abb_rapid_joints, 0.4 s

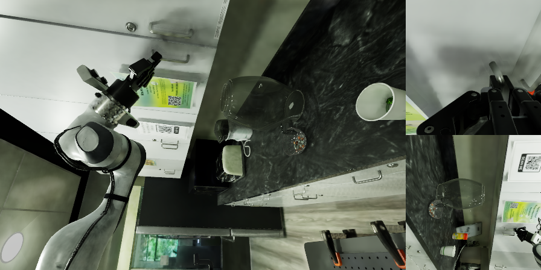R joints 2 -16 -18 -111 -30 146 -150, 615 -236 624, 69 -43 -58, -52 -85 1, 11. Camera 131 -597 552, 54 83 -13, 0 -16 -99
MoveAbsJ [2.0,-15.5,-17.9,-110.6,-30.4,145.9,-149.7], vmax, fine, tool0;
g_MoveTo 10.8;

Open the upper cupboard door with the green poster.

MoveAbsJ [-2.2,-27.9,-10.2,-121.2,-39.9,139.4,-136.3], vmax, fine, tool0;
g_MoveTo 0.2;
